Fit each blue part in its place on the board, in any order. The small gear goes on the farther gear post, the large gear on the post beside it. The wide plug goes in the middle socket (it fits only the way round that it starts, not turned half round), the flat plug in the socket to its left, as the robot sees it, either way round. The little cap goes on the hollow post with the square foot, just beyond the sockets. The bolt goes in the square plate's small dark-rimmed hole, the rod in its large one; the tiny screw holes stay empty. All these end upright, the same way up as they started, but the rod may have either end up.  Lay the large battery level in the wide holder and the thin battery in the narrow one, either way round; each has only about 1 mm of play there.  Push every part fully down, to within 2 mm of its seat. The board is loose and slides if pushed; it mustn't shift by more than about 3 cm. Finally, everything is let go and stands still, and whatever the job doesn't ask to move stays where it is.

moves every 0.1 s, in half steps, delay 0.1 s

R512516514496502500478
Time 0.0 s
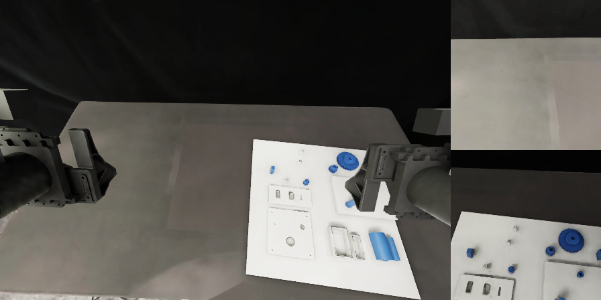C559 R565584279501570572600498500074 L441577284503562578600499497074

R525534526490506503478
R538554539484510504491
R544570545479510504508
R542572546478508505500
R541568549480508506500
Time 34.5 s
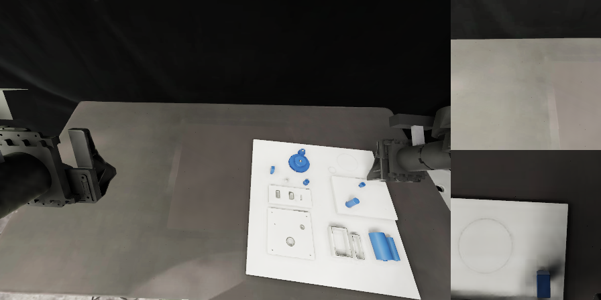C559 R605627299496593536600506495038 L441577284503562578600499497074

R512478501505502493500
R511488499
R507500496
R504504495
R504504498
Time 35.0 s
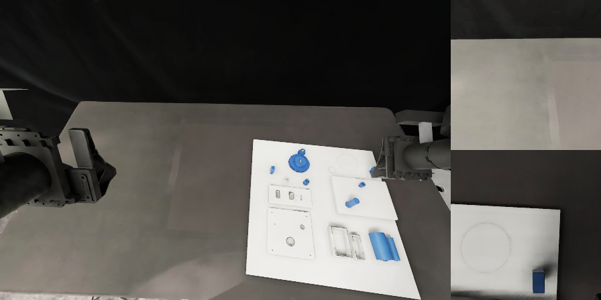C559 R606623300499592540600504494038 L441577284503562578600499497074

hold
hold
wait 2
R507506517506500499495
R512508532512500496495
R510512524508500498500
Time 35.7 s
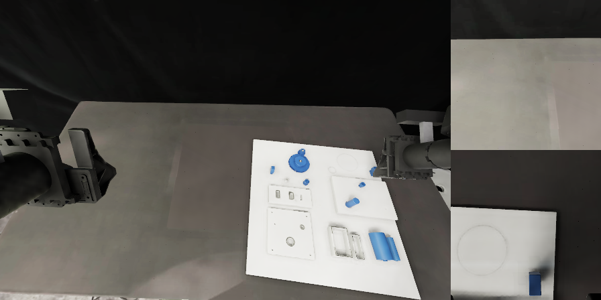C559 R608623301501591542600502494033 L441577284503562578600499497074

R507520519504500498500
R508524520504500498500
R509528522504500498500
R505532513
R500542504495500503500
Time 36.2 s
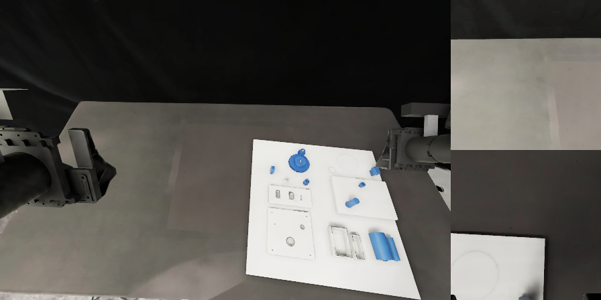C559 R610621307504586550600498494032 L441577284503562578600499497074

R499546503491500505500
R498548501491500505500
R497550499491500505500
R498544501493500504500
R497540499493500504500
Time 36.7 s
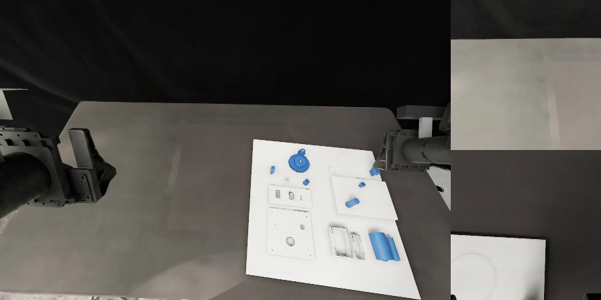C559 R611624308504587550600499494032 L441577284503562578600499497074

R495540496491500505500
R495542496491500505500
R495540496491498505500
R495538496491500505500
R495536496491500505500
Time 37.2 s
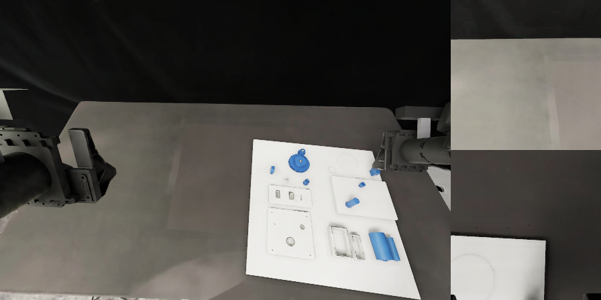C559 R611625308504587549600499494032 L441577284503562578600499497074

R496534497493500504500
R496532497493500504500
R496532497493500504500
R496526497495500503500
R497512499
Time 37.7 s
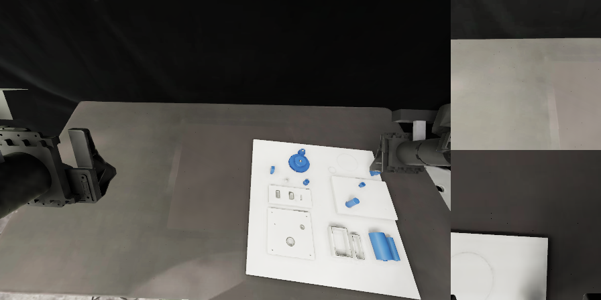C559 R611628307503588547600500494032 L441577284503562578600499497074

hold
hold
hold
R498500501500500500467
R498500501500500500467
R498500501500500500482
